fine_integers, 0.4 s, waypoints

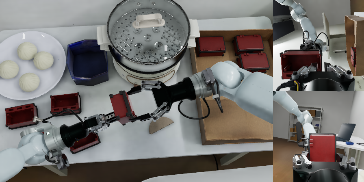R 379 20 299, -21 98 -6, 97 21 9, 73. L 381 34 249, 27 -95 17, 14 -14 -98, 21. Camera 91 18 1094, 39 -3 -92, -8 -100 0
37950,1954,29900,-10377,-14035,-10925,7308,38100,3410,24950,-1660,18531,-21708,2066

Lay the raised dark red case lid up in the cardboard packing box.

38556,-35,30191,-10427,-14048,-10971,3185,37018,9301,22950,-2044,20131,-20330,2526
